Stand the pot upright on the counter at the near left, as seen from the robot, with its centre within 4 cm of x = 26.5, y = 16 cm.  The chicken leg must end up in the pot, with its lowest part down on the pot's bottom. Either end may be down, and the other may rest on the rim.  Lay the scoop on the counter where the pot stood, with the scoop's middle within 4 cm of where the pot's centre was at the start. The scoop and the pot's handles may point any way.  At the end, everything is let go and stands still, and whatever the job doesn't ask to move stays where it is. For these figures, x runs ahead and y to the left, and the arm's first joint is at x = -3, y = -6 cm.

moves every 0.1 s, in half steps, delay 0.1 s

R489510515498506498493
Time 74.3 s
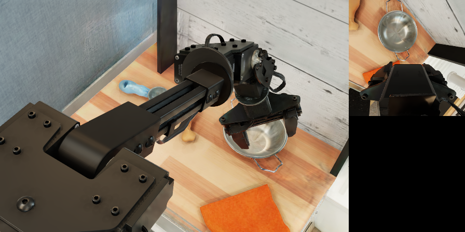C553 R533627337533594509406533492050

R481514535501512496493
R467526548497512495484
R461530557494514493487
R462530555494512493492
R475520536497506496500
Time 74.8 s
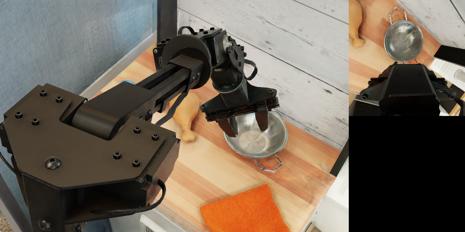C553 R527632345537593501407537504032

R481516528499506496500
R485514528499508496500
R483516528499506496500
R487514525499506496500
R492510520
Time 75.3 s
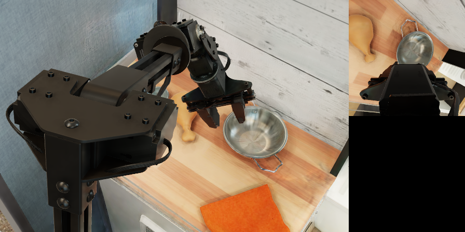C553 R522637351540592496409540509031

R495506515502502498500
R498508511502504498500
R500510510
R500512510500502498500
R500512510500504498500
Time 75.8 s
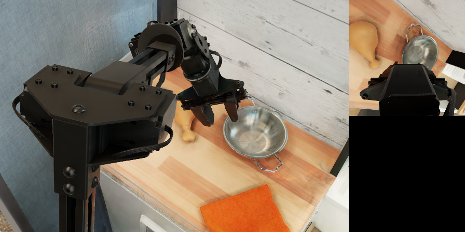C553 R520640353541591494410541511031

R500508510
R502502508
R503498505
R503496504
R503496504
R503498504
R503498504
R503498504
R503498504
R503496504
R503498504
R503498504
hold
R503498504
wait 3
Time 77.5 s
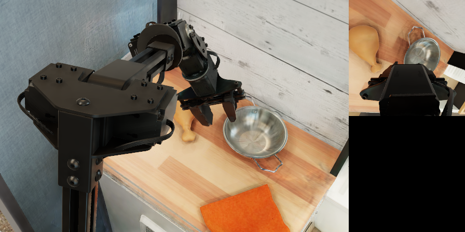C553 R520641355541591493410542512031

hold
R505516497
R509532494
R511544492
R512548489
R510542490
R513532491
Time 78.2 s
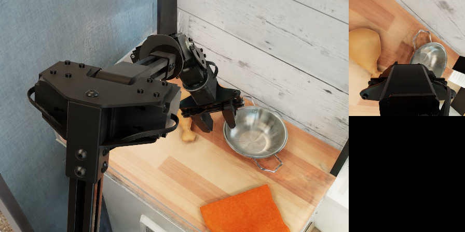C553 R521648356542591495410542511031

R509518492498502500469
R505508495498502500469
R503502495500502500482
R503502495500500500494
R501504496500500500494
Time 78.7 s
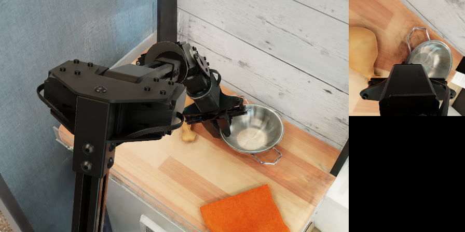C553 R522651355542590494410543512006

R501502496500500500494
R500480498
R498456500
R495442503
R491434506
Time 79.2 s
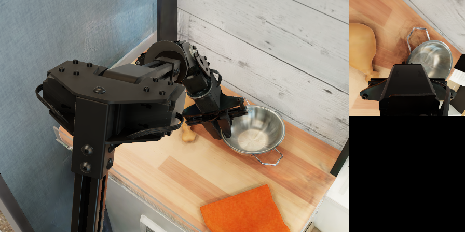C553 R522649354543590491411543511006

R488440513
R486450511
R489470506
R493484504
R496492501
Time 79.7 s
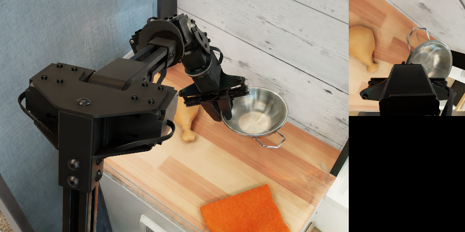C553 R521639355543590491411544513006

R496492501
R496492503
R496492503
R496492501
R496492501
R496492501
R496492501
R496492501
R498494500
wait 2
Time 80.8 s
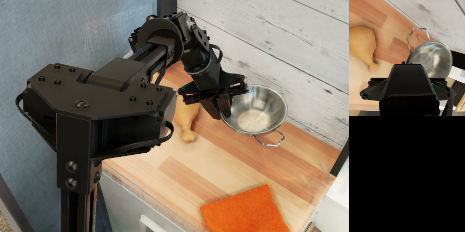C553 R521638355543590492411543513006

hold
R477502499500496502494
R457502499500490500494
R435502503500482500494
R425506501498476500494
R431504502502480500494
R431504502502480500494
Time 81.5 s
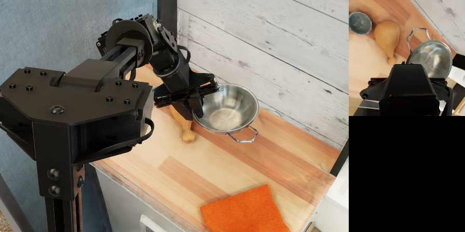C553 R509638355542591496409542502006

R427504501502478500494
R429504500502480500494
R427504501502478500494
R425504503502476500494
R435504501502478498494
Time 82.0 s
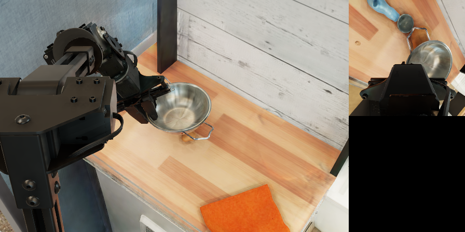C553 R492639355541591503410541488006

R437510501502480498494
R437514501502480498494
R457512501500486498494
R465522499500488500494
R469530500500488500494
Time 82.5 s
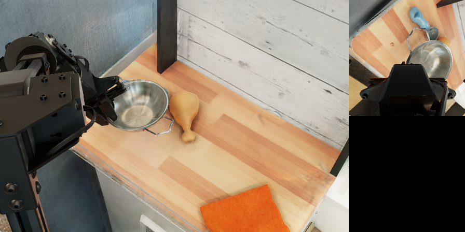C553 R478640355540591511412542476006

R477528499498490498494
R483530497498494498494
R491532498
R495530497
R497528496
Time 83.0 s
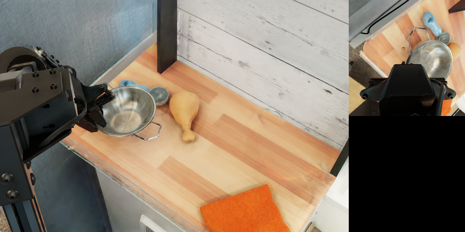C553 R474645355539591513413541472006

R498522498
R500520500
R500522498
R502524498
R502520498
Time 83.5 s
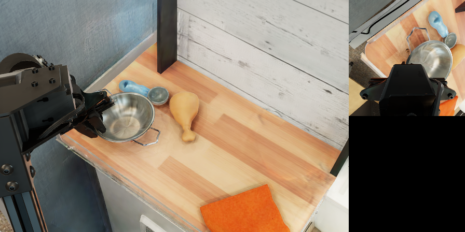C553 R473649355540591513413542472006

R502512498500498498515
R502510500500498498515
R500508498500498498512
R500508498
R502508498
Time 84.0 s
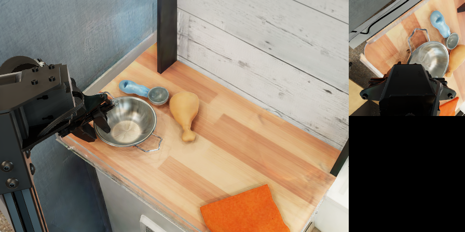C553 R473650356540591513414542472020

R502508498
R502508498
R502508498
R502508498
R502508498
R502506498
hold
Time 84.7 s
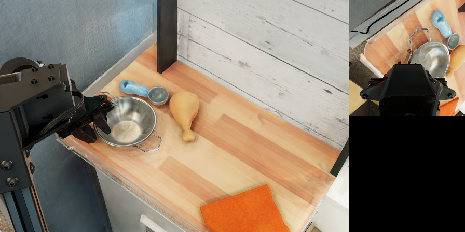C553 R474651355541590513414543471020

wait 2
R498482498
R493460497
R498448498499502504500
R504440501500504510500
R524450505501508514505
R538456508501510516505
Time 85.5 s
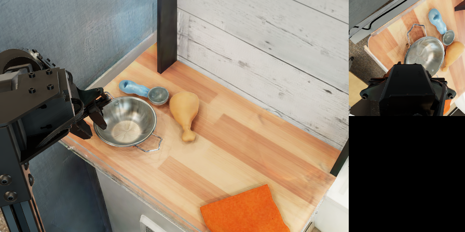C553 R473644354538592511414540469021

R563470508498516521509
R577478509499518523507
R561486508499514515500
R560488506499514515510
R567490507498512521509
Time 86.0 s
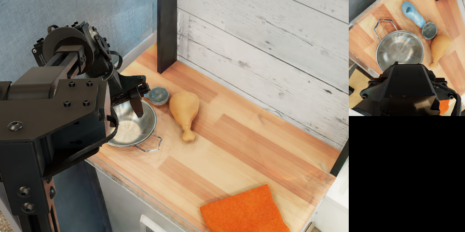C553 R485640355525597505407525475032

R573490509499516523505
R562492506499516515500
R548496504498512513500
R541502502497508513500
R538502505498508513500
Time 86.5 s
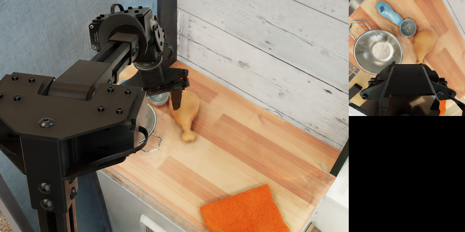C553 R497637357512599502402512482039

R537502503498508511500
R531500502498508509500
R518500500497506507500
R515504501499504506500
R513508502499502506500
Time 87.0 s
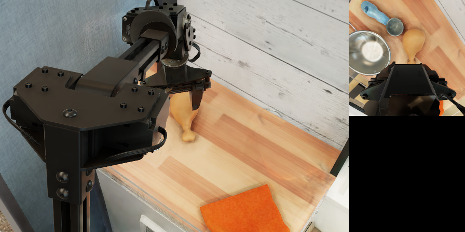C553 R504638357505600500401505486039

R515510501499504506500
R515510501499504506500
R513510502499504506500
R509504502
R504500501
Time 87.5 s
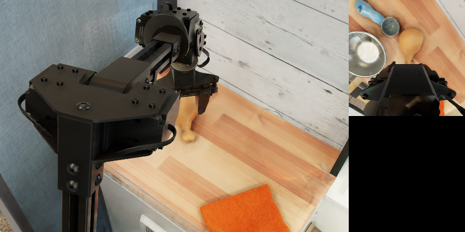C553 R506640358502600499401502487039

hold
hold
hold
hold
hold
hold
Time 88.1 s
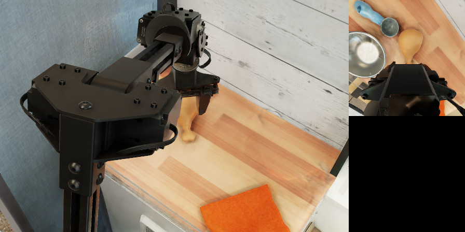C553 R506641358501600499401501488039

hold
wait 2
R498520498500498500500
R495542497500496500500
R497560496
R497566495498496500500
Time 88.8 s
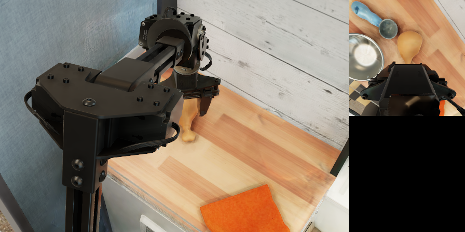C553 R506644358501600500401501487039

R497554495
R497540495
R498522498500500500460
R498510498500500500461
R498504498500500500474
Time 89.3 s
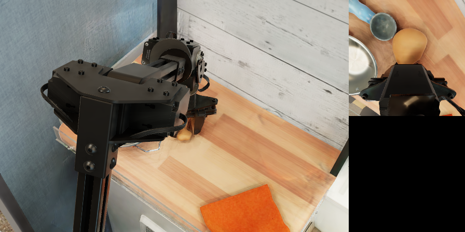C553 R506654358501600499401501485024

R498502498500500500478
R498502498500500500478
R498502498500500500478
R498480500
R496456503
R495442505
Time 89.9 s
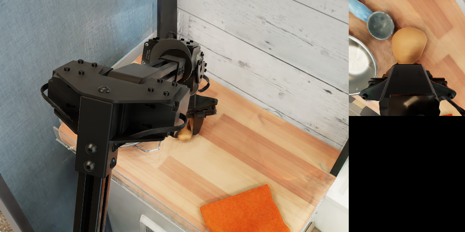C553 R506653357500600498401500485022

R493438507
R490444512
R488454511
R491472506
R493486506
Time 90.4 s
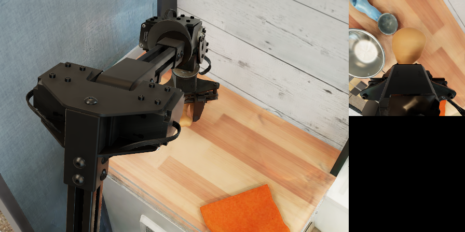C553 R506643357500600497401499485022

R495492503
R496492503
R496494503
R496492503
R496492503
R496494503
R496494503
R496492503
R496492503
R496492503
R496492503
R485490497493492495490
R474488491482482491490
R466488493477474488490
R468492494477474488490
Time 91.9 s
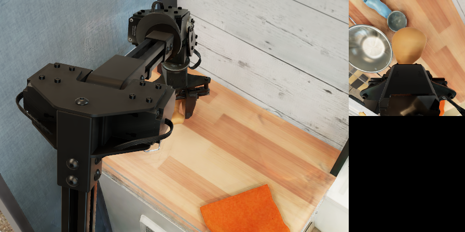C553 R502640356502599489402500479022

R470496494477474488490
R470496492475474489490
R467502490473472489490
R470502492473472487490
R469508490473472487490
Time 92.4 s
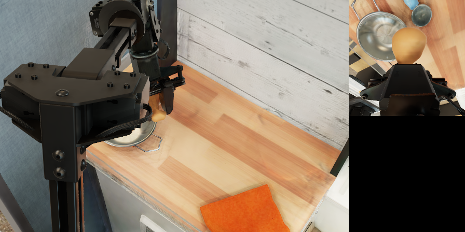C553 R495637354516595471408503460022

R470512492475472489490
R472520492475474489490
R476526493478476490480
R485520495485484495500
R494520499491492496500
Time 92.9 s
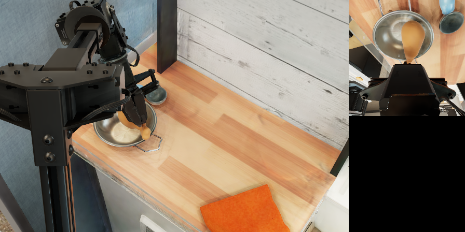C553 R489640351530586458418500443000

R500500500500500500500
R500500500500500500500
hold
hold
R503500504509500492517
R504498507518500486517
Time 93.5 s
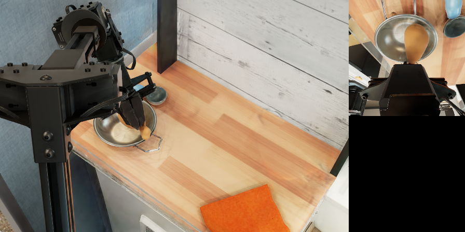C553 R488641351531585457419500442002

R503494514522498485533
R502492510522498485522
R502492510522500485513
R502494510520498486500
R502496508513498491500
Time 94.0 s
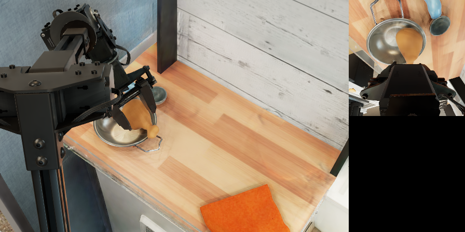C553 R489640354541586471420520444036

hold
hold
hold
R506512501496496493508
R512522500489494486508
R512530500487496488505
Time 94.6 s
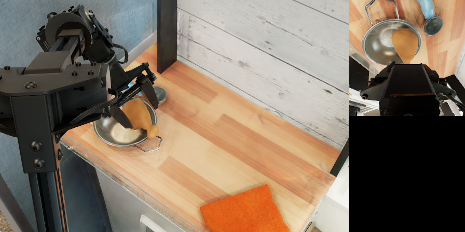C553 R491640355546585475422526443042

R512534498491498494500
R513530495
R513526495
R509518496500500498460
R505510497498500498460
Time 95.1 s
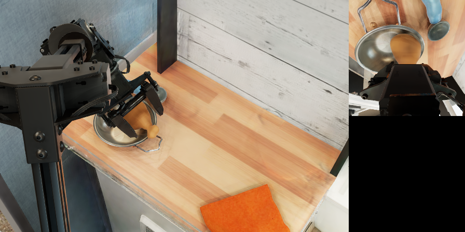C553 R492645355551582473425527440038

R504506497498500500468
R504506497498500500470
R502506500498500500470
R502506500498500500470
R497494496
R491480496496500501490
R487476495486502509490
R486478493478504515490
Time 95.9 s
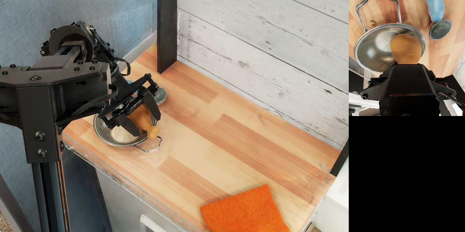C553 R492645353551581469424525440030

R485482497477506517490
R485488495473508518490
R491498498482504512490
R498506500493502506490
R502506500
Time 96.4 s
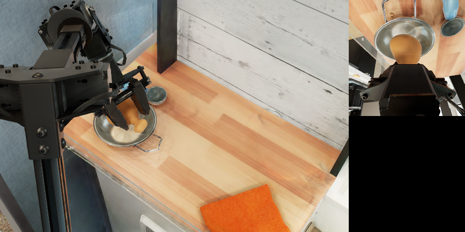C553 R488640352542579456421507439030

hold
R502504500
R502504500
R502504498
R502504498
R502504500
R502504500
R502504498
R502504498
R502504500
R502512498
R502518498
R501524496
R501520496
R502518498
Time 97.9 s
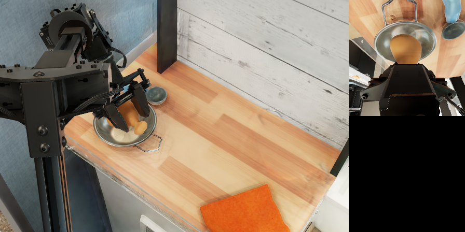C553 R488642353541579456421507439030

R502520498
R501524496
R501518496
R501512496498502502514
R502508498498502502510
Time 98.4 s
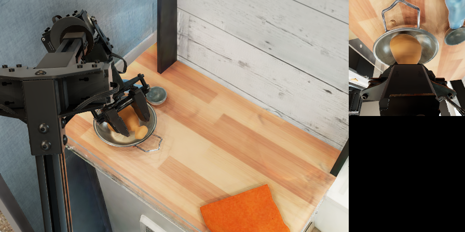C553 R488644353541580456422506438031

R502506498498502500508
R502506498
R502506498
R502506498
R502506498
